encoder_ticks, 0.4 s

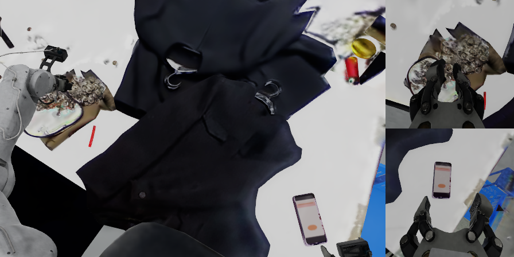R joints -73 11 37 -109 -28 -9 -7, 378 -386 114, 66 40 -64, 61 -78 15, 99. L joints 62 -32 -75 -54 33 -9 -51, 444 671 71, 43 18 -88, 25 -96 -7, 17. Camera 189 1 1012, 32 17 -93, 47 -88 0
1219,2169,2466,805,1732,1951,1967,99,2758,1683,1189,1432,2423,1946,1467,17

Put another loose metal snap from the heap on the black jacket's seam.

1219,2169,2466,805,1732,1951,1967,100,2857,1702,1173,1136,2396,2103,1381,0
